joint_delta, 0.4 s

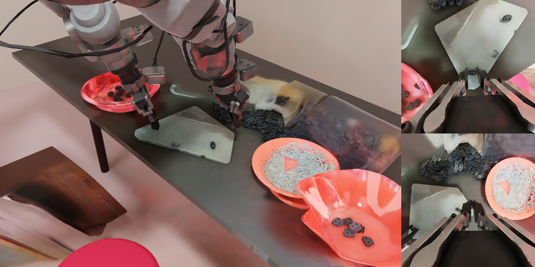R joints 38 66 -98 72 143 -32 29, 663 -117 84, 33 7 -94, 20 -98 0, 8. L joints -20 -60 77 -93 -131 29 -50, 534 50 31, 30 -10 -95, -31 -95 0, 19. Camera 234 -652 573, 42 68 -61, 85 -53 0

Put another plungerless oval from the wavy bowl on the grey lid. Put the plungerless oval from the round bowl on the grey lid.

R480545475493476525458494 L481486543511487476522510
